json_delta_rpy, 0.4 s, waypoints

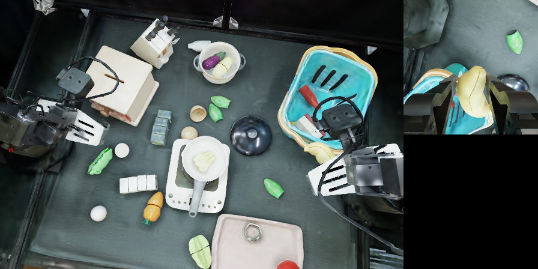R -9 -268 183, 19 -10 -98, -43 89 -17, 32. L 36 276 112, 40 -10 -91, 26 97 1, 51. Camera -116 -11 714, 26 4 -96, 15 -99 0

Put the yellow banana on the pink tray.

{"right": {"position": {"x": -123.4, "y": 20.4, "z": -56.5}, "rotation": {"roll": 9.3, "pitch": 3.4, "yaw": 36.8}, "grip": 0.31}, "left": {"position": {"x": -119.8, "y": -98.1, "z": -8.6}, "rotation": {"roll": 1.8, "pitch": 15.1, "yaw": 2.0}, "grip": 0.94}}
